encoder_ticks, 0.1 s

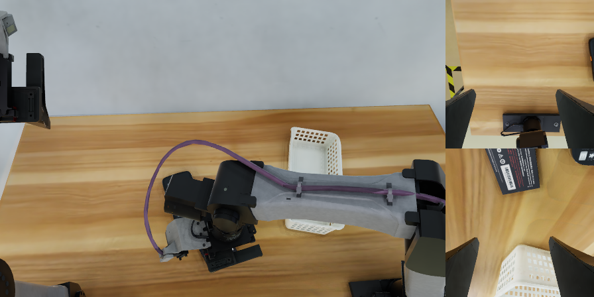R joints 71 117 97 -70 0 -32, 132 7 83, 0 1 -100, 97 23 0, 76. L joints 11 86 110 -87 5 10, 277 375 307, 47 0 -88, -1 -100 -1, 87. Camera -52 85 725, 52 -8 -85, -8 -100 4
2861,3380,3152,1255,2045,1688,76,2175,3021,3299,1062,2105,2164,87

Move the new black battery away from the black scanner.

2898,3454,3227,1253,2049,1633,76,2175,3021,3299,1062,2105,2164,87
